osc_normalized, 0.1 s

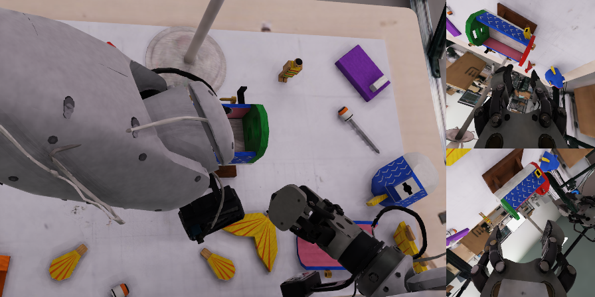R 272 -100 165, 73 57 -38, -22 72 66, 90. L 340 85 222, 31 -18 -93, -34 90 -29, 33. Camera 147 199 852, 26 -28 -92, -8 -96 27

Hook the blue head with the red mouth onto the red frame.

[0.000, 0.000, 0.000, 0.000, 0.000, 0.000, -0.49, 0.004, 0.011, -0.005, -0.065, 0.079, 0.053, 0.44]
